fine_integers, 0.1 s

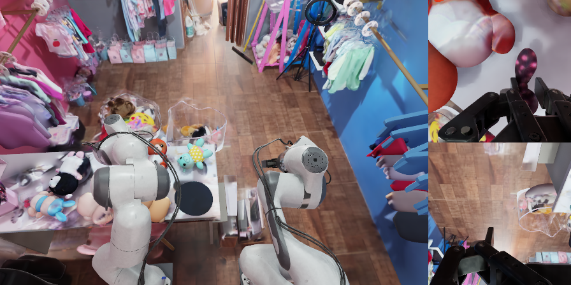R 345 -311 412, 48 0 -88, -1 100 0, 88. L 571 363 123, -1 2 -100, -72 69 1, 26. Camera -136 -31 1270, 57 -3 -82, -6 -100 0
34523,-31102,41161,-134,26388,-15,8760,57137,36338,12315,-12302,28894,262,2629

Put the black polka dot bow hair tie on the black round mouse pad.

34522,-31102,41161,-134,26388,-15,8760,55448,35125,13108,-12392,28921,-57,3
